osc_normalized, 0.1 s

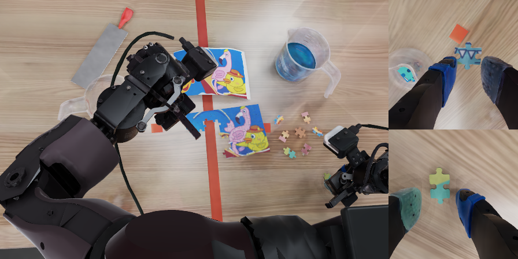R 177 -230 12, 17 13 -98, 58 -81 -1, 26. L 287 104 108, 12 -18 -98, -79 -61 1, 19. Camera 2 199 853, 31 -18 -93, -6 -98 17

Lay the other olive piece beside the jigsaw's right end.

[0.001, 0.002, 0.000, 0.000, 0.000, 0.000, 0.53, 0.028, 0.086, 0.013, 0.007, -0.006, 0.034, 0.64]
